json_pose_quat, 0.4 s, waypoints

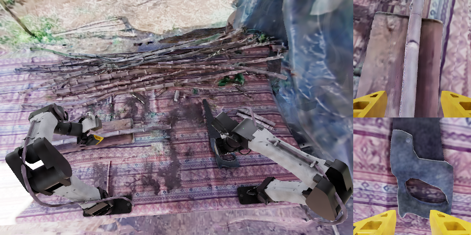R 191 -181 91, 4 2 -100, 16 -99 -1, 32. L 303 363 84, 9 -63 -77, -98 -21 6, 51. Camera 4 36 872, 41 -3 -91, -7 -100 0
{"right": {"position": [0.191, -0.181, 0.091], "rotation": [0.008, -0.997, -0.079, -0.023], "gripper": 0.032}, "left": {"position": [0.303, 0.363, 0.084], "rotation": [0.235, 0.737, -0.584, 0.247], "gripper": 0.051}}

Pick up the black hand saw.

{"right": {"position": [0.185, -0.169, 0.079], "rotation": [0.013, -0.997, -0.077, -0.007]}, "left": {"position": [0.313, 0.362, 0.081], "rotation": [0.240, 0.705, -0.613, 0.265], "gripper": 0.050}}
